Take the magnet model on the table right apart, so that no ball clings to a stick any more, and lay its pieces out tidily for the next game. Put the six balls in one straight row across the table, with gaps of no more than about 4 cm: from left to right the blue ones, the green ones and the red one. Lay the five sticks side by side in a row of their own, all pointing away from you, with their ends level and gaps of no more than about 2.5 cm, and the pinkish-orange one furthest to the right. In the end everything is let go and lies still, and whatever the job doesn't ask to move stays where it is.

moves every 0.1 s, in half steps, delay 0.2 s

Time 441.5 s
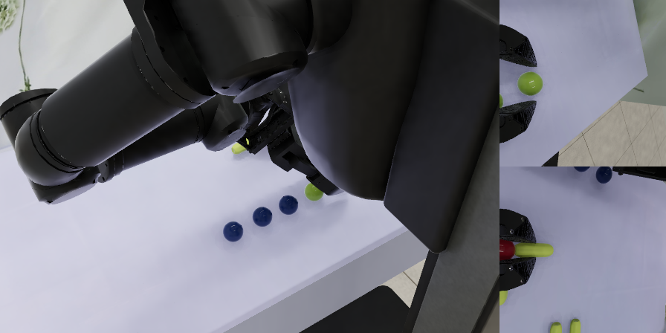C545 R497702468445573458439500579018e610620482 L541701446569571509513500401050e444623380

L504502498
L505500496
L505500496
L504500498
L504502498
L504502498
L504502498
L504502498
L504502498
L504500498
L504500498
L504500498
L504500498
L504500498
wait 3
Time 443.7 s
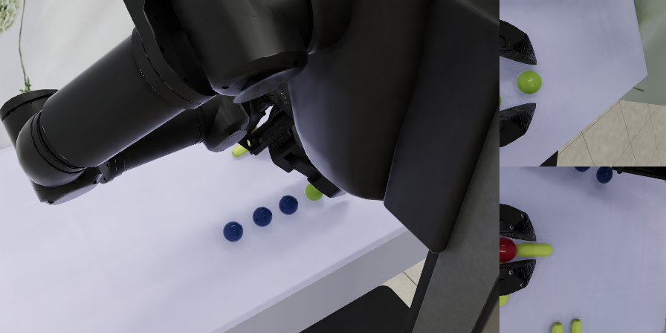C545 R497701468446573458439500579027e611620483 L542701445570571509513499401054e444623380

R498438503502506501500 L483442509502498501500
R506460517502528501500 L455464523502488501495
R514484531503548499500 L430486534502478501495
R529500535500568496500 L396502549501468503490
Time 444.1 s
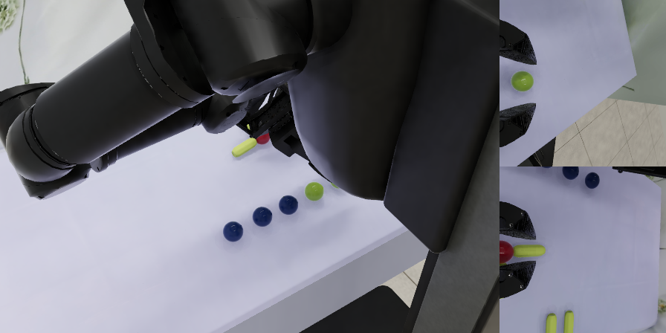C545 R498692470443573462444500583029e615617483 L541691446570571510515499401054e441620378

R529496535500582496500 L382502553501464503493
R522494531499586495500e521570406 L369502561500462504489e485484450
R510494522496586495500e484598378 L370500559498462503492e490488457
R491492511494588499500 L377500554499462502489
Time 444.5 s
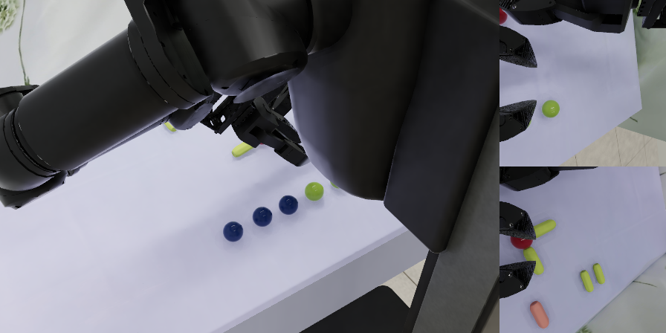C545 R503692480436577497494498600029e622621474 L522690455566571525535500406044e437616371

R484496512495590497500 L383502551501464503493
R472496500492584498500 L416502535499476502495
R471502495489578499500 L446500522499484502500
R479504493491554500500 L473500510500492500500
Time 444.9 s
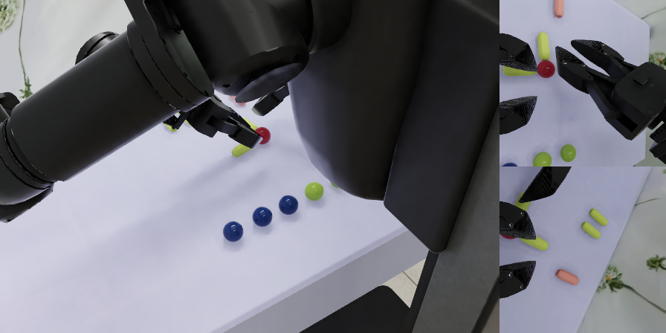C545 R502690486449579535554497584029e611640447 L500690465557572539556500417034e435614365

R484504491493534501500e458504465 L486502504
R496502500498516499500e491500500 L494502499
R495502497
hold
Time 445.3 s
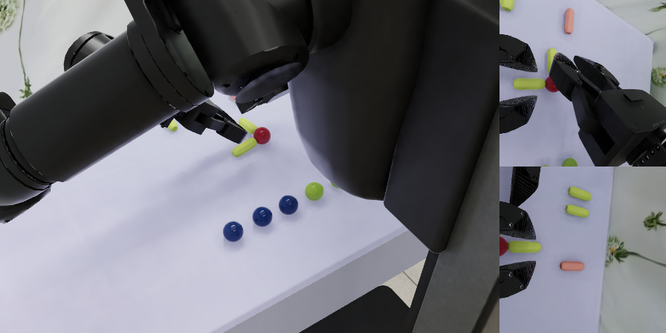C545 R498691485464581547580500561029e596645429 L495691468555572542561500420033e435613365

hold
hold
hold
hold
hold
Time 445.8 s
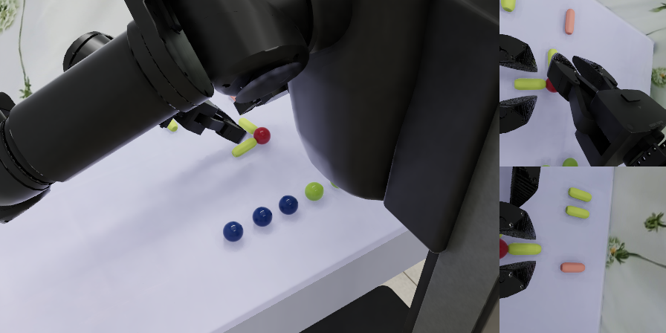C545 R498691485465581547580500560029e595645430 L495691468555572542561500420033e435613365

R496514502 L503514502
R493528505 L507528504500498500500
R492548502 L511550501
R493556501e522496538 L512560500499498502500
R497548498e522496542 L508552498
R502532501 L508534498
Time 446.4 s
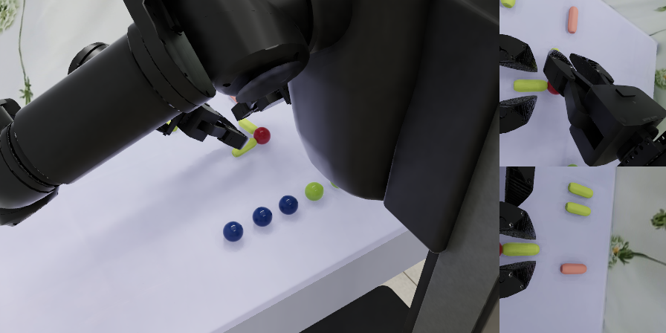C545 R496697486464580548580500560029e596645432 L495696469554572543562500421033e436616365

R497514498500500500485 L504516500500500500482
R498506496499500502485 L503508499500500500482
R498500496499500502482e510496527 L502504501500500500480
R499500497500498500489e512494532 L502502501500500500489
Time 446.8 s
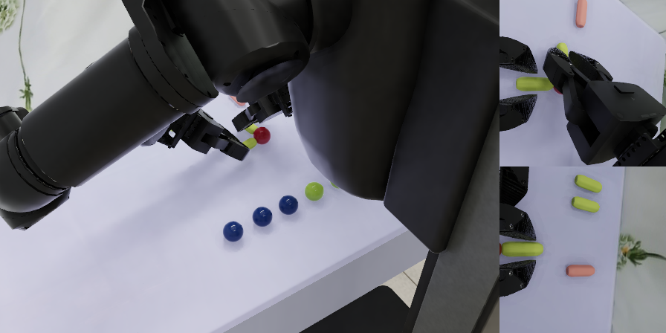C545 R497703486465581548580499560023e599644437 L496702468554572543562500422024e438618366

R502500501500498500492 L503502499500500500492
R505500503500500500492 L501502498500500500492
R515500511500500500492 L501502498500500500492
R523498516e525492526
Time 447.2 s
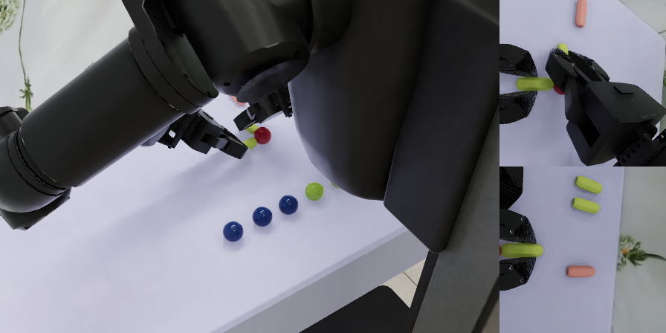C545 R497703486464580548580500560017e601644441 L496702468554572543562500422017e438618366

R525494517e528492528
R522486517
R511462509
R507440508
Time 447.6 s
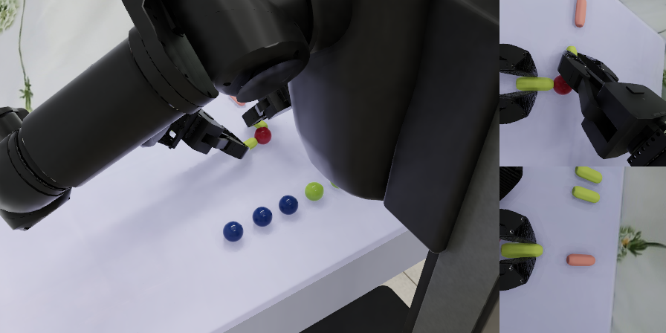C545 R501702489465581547580500560017e605643444 L497702468554572543562500422017e438618366

R498442503
R495452504
R496474500
R496488500
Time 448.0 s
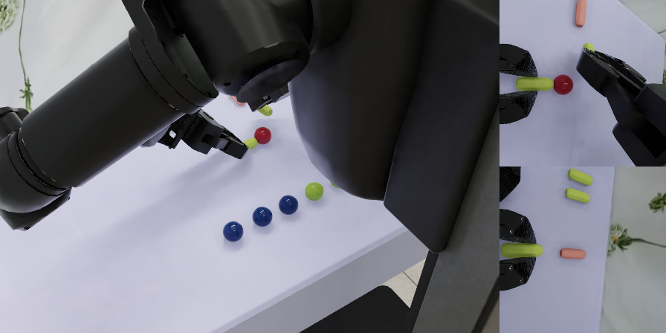C545 R503693490465581548580499560017e605642446 L497702468554572543562500422017e438618366

R497496498
R497498498
hold
hold
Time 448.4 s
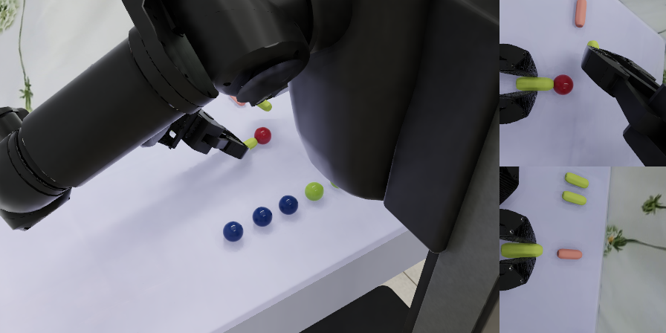C545 R502691490465581548580500560017e605642446 L497702468554572543562500422017e438618366

hold
R487498506
R478498515500502500490
R450498539500506500490
R430500554500508500490
R420504563500508500490e417488549
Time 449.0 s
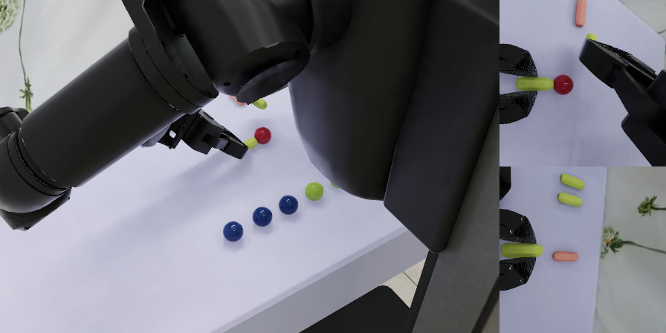C545 R499691493465581548581500559017e601642447 L497702468554572543562500422017e438618366

R422512559500508500490e424480553
R446526543
R464534523
R489544507
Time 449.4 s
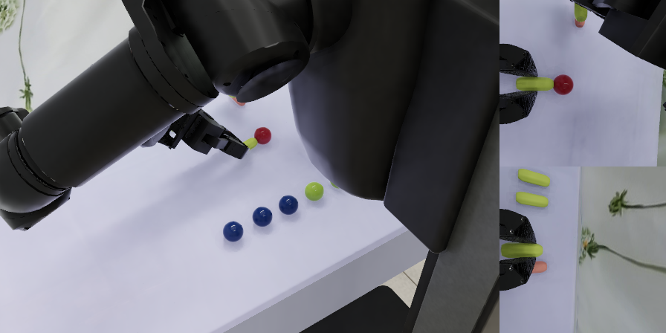C545 R485693504468581550584500554017e587640454 L497702468554572543562500422017e438618366

R497542501e503494518
R501534498e507492520
R503528502
R500514500500500500514
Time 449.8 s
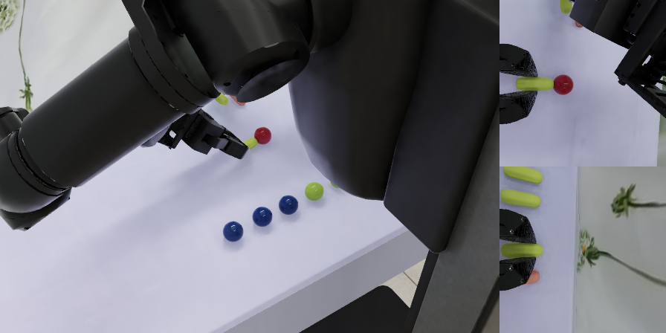C545 R481700506468581550584501554017e584639457 L497702468554572543562500422017e438618366

R503506499500502500510
R502502501500500500508e504494516
R501504498e504494516
R504502505
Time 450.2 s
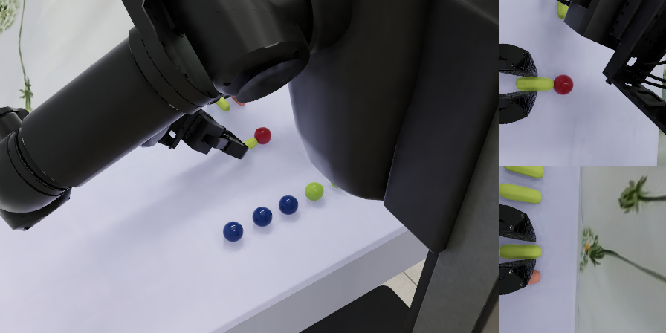C545 R481702506468581550584501554025e584639458 L497702468554572543562500422017e438618366

hold
R503502502
R503502502
R503502502
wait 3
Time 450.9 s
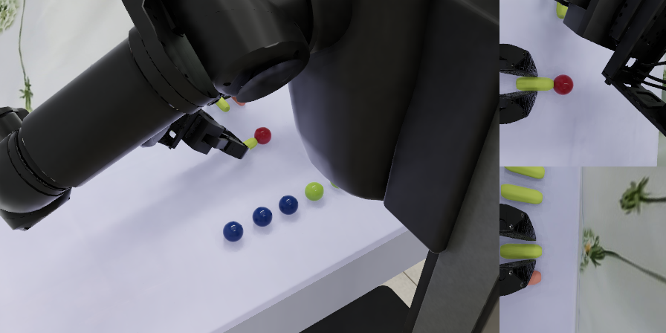C545 R481703506468581550584500554026e584638460 L497702468554572543562500422017e438618366

hold
R500476500
R500452500
R498434499501496503500
R502434497501492503500
R516460479503470502510
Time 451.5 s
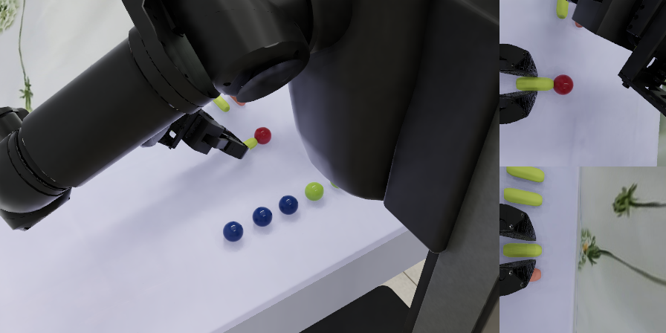C545 R482697505468581549584500554026e586637461 L497702468554572543562500422017e438618366

R528482463506450506510e585476549
R551500444506428506513e621456562
R560500426506412506509
R566498425508408507511
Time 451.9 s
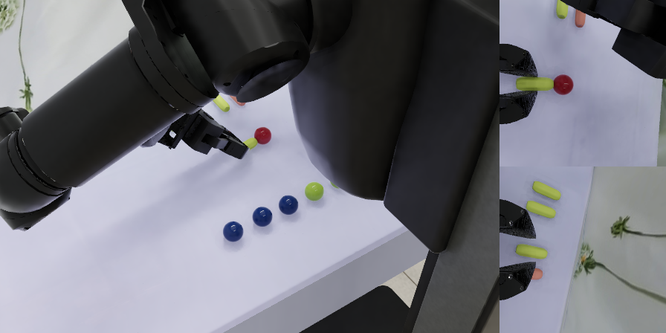C545 R486691499453579540566501575034e597633468 L497702468554572543562500422017e438618366

R563498425505410507508
R543498453502446504505
R540500458503450502508
R539496435501432507507
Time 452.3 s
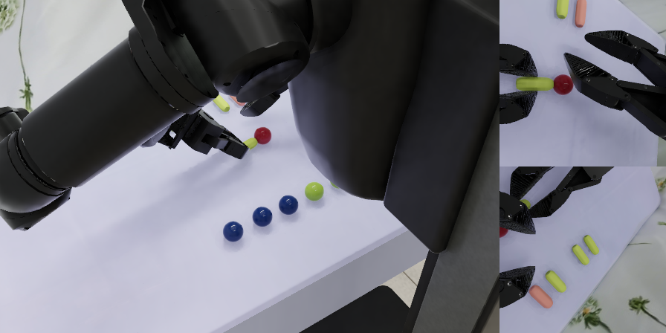C545 R497691485434575507512501599045e619619480 L497702468554572543562500422017e438618366

R546504455501444503506e534464510
R532506472500466500500e518484501
R511502485499486502500
R506504494
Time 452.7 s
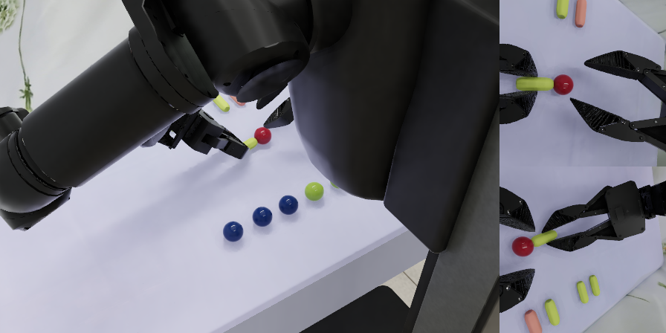C545 R504690475434573482474500597052e626611483 L497702468554572543562500422017e438618366

hold
R502502497
R502502497
hold
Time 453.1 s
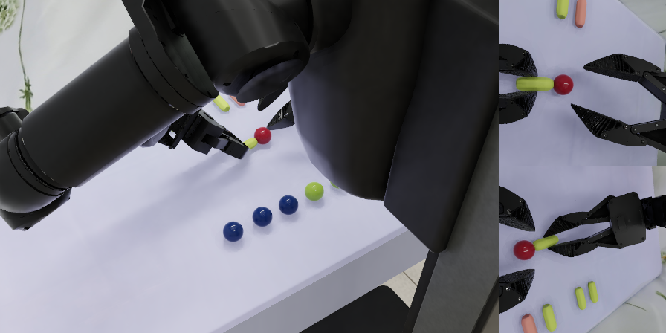C545 R505690475434572480470500596053e627611483 L497702468554572543562500422017e438618366

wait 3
R497514498
R494526499
R491542495
R491550495
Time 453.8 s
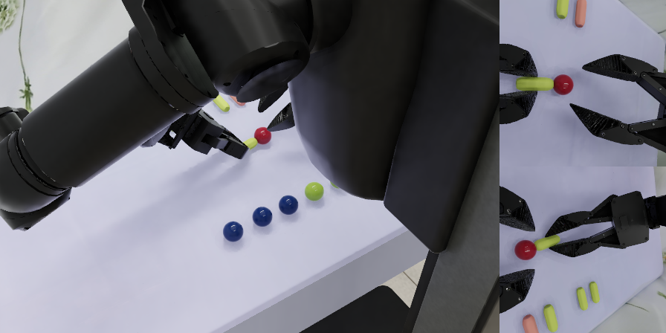C545 R505692475434572480470500596053e626611482 L497702468554572543562500422017e438618366

R494544494
R496530495
R497512498500500500482
R498504496500500500482
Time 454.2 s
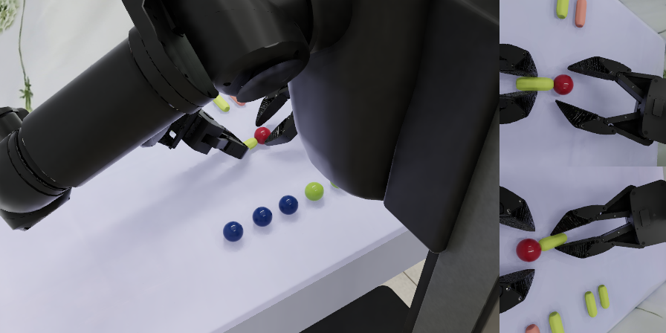C545 R504701474434572480470500596053e624615481 L497702468554572543562500422017e438618366

R498500496500500500474
R498500496500500500483
R498492499500498500489 L498496499
R502488501500498500490 L495490497
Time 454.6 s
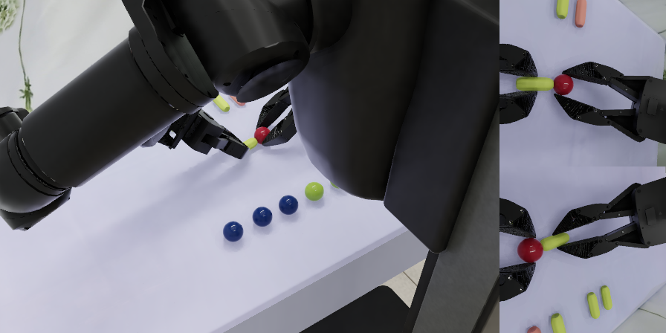C545 R504702474434573480470500596034e623615481 L497702468554572543562500422017e438618366

R505464507499500502490 L490464494
R512444516 L483438493
R507442520 L482434499
R502452513 L490440506
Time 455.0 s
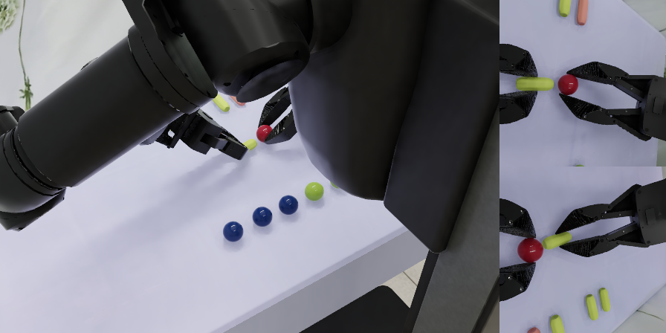C545 R506698474435573478470501595034e625614481 L496699466554573542562499422017e437616365

R500472504 L494464506
R497486505 L499478511
R497494501 L501488507
R496496502 L502488508
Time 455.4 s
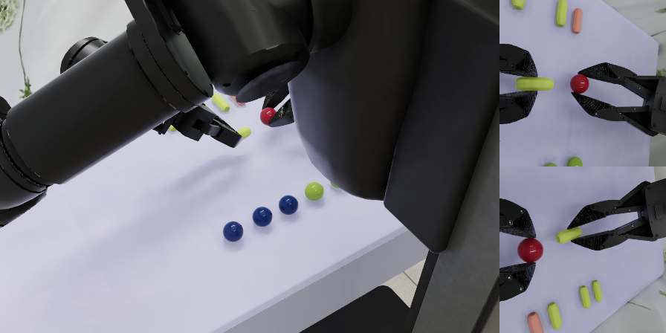C545 R507691476434572479470501595034e628610483 L494692465554573542562499422017e434612362

R496496502 L502488508
R496496502 L502488508
R496496502 L502488508
R496496502 L502488508
R497496501 L501492507
L500494504
L501496503
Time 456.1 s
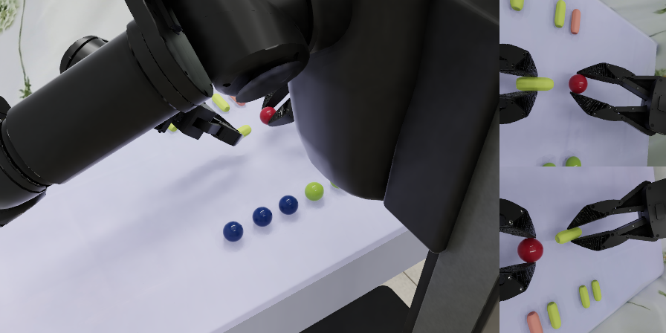C545 R507691476434572479470500595034e628610483 L494691465554573542562499422017e434612362

L501498503
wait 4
R513500494500490500490 L496498511500488500490
R524500486500482500490 L491498520500476500490
R557506473501460498490 L483498538500452500490
R580506456500442500490 L476500555500430500490
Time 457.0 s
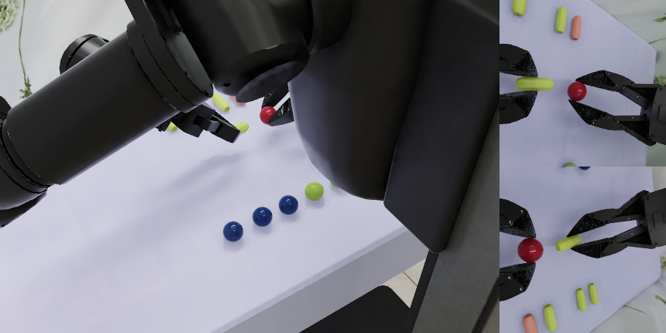C545 R508690475435572476466500594034e628609483 L492691468551573546567500426017e435614362

R601510452501432498490 L474498566501416498490
R609510447501428498490 L474496570502408497490
R610510445501426498490 L473496572500404496490e645616528
R609510447499426497490 L473500572500404496490e677612548
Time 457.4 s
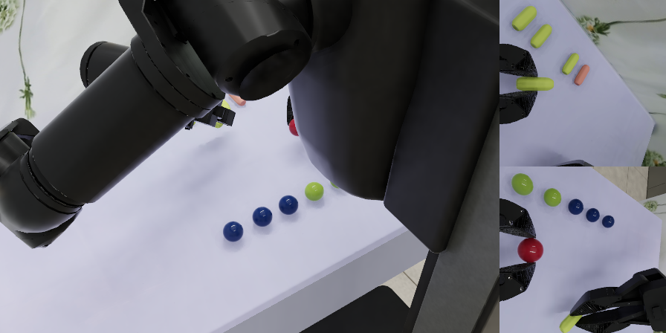C545 R523689465450571450429499570034e631604484 L485691480519573566595502470017e445624363

R597514452499432497490 L479508566502412492490
R586518454500436500490e481526496 L482518559501420494490
R560530467500456500490e482530492 L487532539500444496490
R534540480499478497490 L503542523499470495490
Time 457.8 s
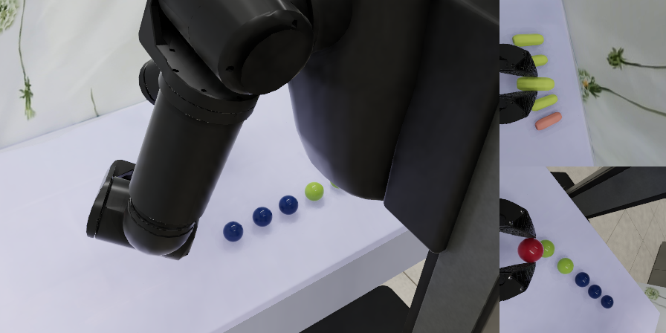C545 R544691454482571432403499525034e630604485 L476691494474572565594502535017e473642372

R518542489499490497490 L498550503497486498490e497498514
R508540493 L502546501e477494508
R505532496 L498534499
R505526496 L503524499
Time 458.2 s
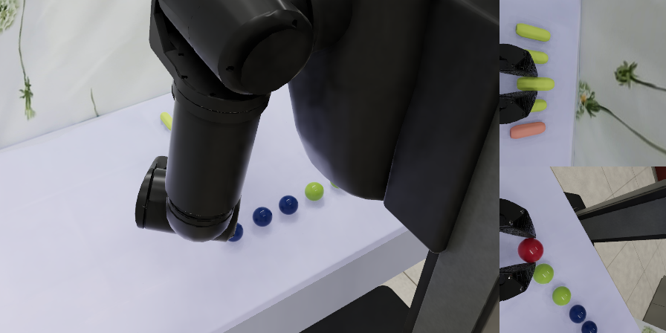C545 R550698451493571430400499509034e626609484 L475698498463573558584499555017e484644379

R505516496498500499522 L503512499499502502514
R505508496498500499522 L503506499500502500509e476494502
R505504496500500500518 L503502499500502500507e477494501
R503502495500500500508 L496500500
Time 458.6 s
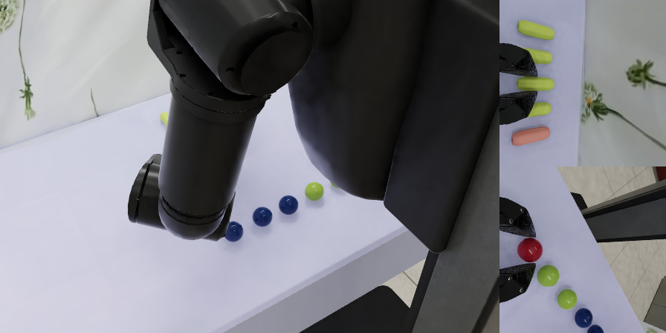C545 R550701451493571430400500509042e624611484 L476702498463573558584499554021e482643380

R505502496
R506504497
R506504497 L501502498
R505504499 L501502498
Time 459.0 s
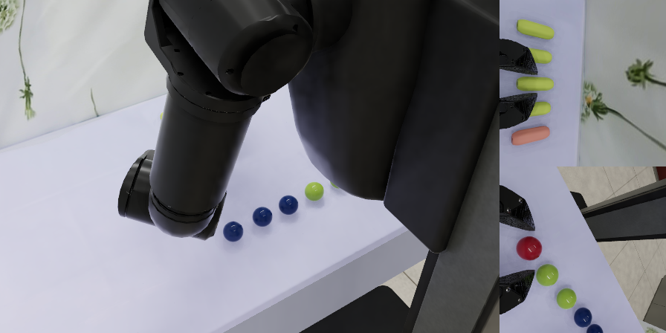C545 R550701450493571430400499510055e625611484 L475702498463573558584499554025e479643380

R505504499
R505502499
R505502499
R505504499
R505504499
R505502499
R505502499
R505502499
R505504499
R505504499
R505502499
R505502499
R505502499
R505502499
R505502499
R504502498
R504502498
R504502498
R504502498
R504480498 L500476500
R503456499 L500452500
R498442508 L496434500503500499508
R494440515 L490432497503500499508
R494458547500500500509 L466454471503506499518e450490467
R494474575500500500509 L446476449504510500514e431484435
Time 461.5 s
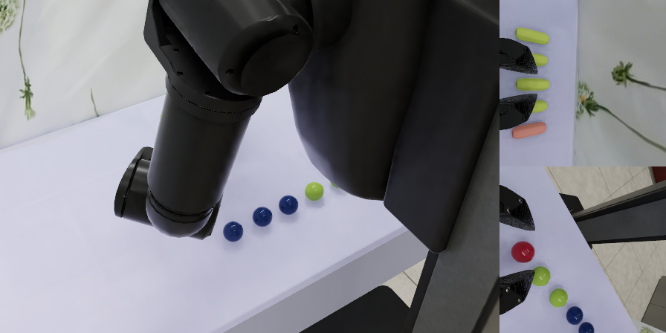C545 R551693450493571430400500510055e627608484 L475694497463573558585501553029e477642378

R489482604502502501513 L411486417502512504522
R487480612502502501509 L410486400503516502516
R488486590502502501506 L399482399502516504523
R490490559 L408484404502516504517
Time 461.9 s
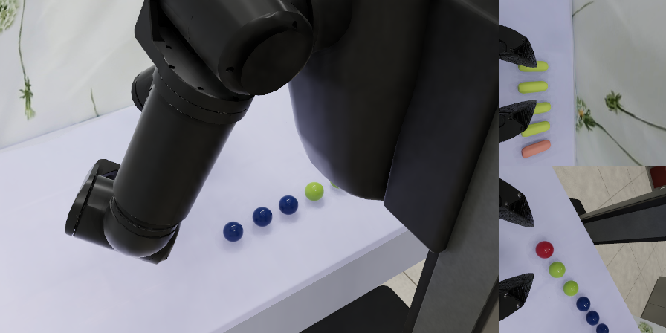C545 R551688465494570429400500509066e625606487 L464689486469571563589499546050e464638366

R492494526 L433486432502510501511e457448418
R493496512 L456494452499506502500e480466447
R496498502 L484496479
R496498502 L492498493
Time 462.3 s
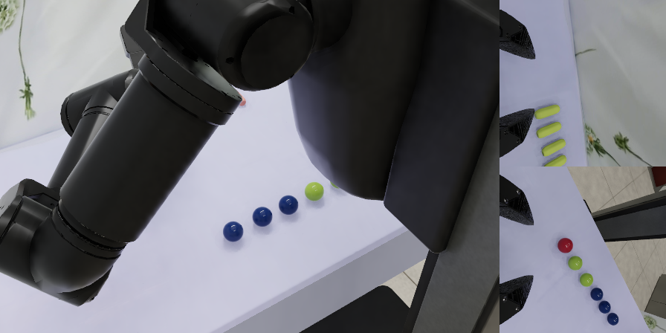C545 R550686475493571429400500510069e621606489 L449686470474570566593500537069e451627347

R496498502
R496498502
R496498502
R496498502
R497498501
R497498501
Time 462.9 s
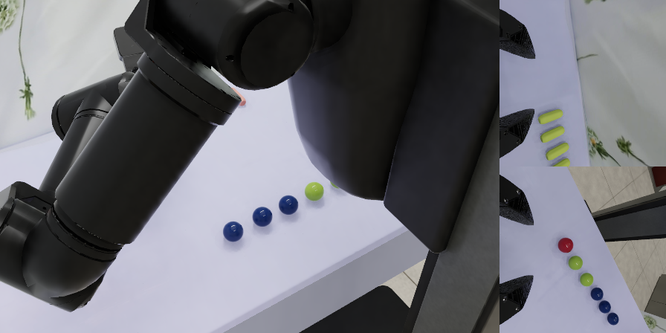C545 R550686475493571429400500509069e621606489 L447686468474570566593501536070e450625345

R497498501
R497498501
R497498501
hold
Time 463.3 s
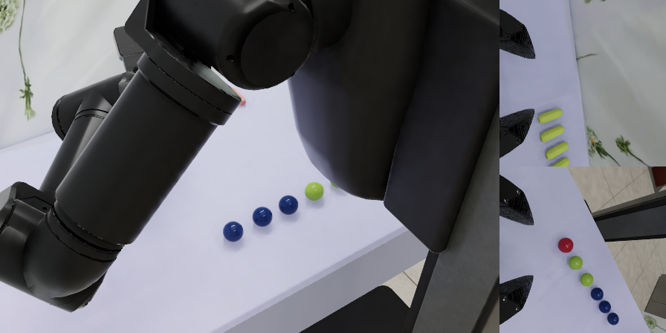C545 R550686475493571429400500510069e621606489 L447686468474570566593500536070e450625345

hold
hold
hold
hold
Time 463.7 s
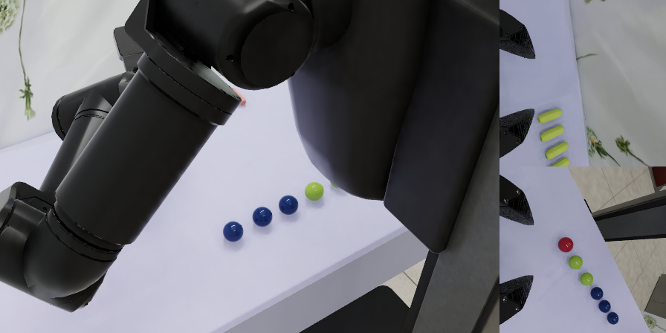C545 R550686475493571430400500509069e621606489 L447686468474570566593500536070e450625345

hold
hold
hold
hold
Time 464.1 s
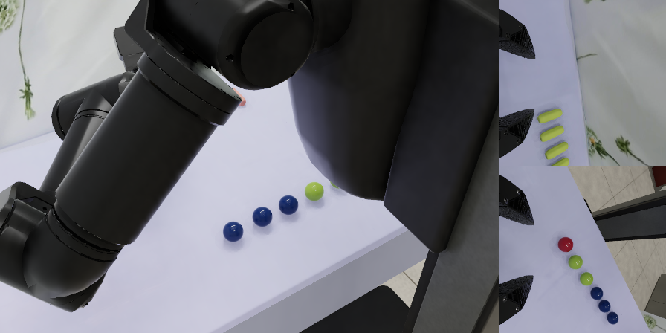C545 R550686475493571430400500509069e621606489 L447686468474570566593500536070e450625345

done
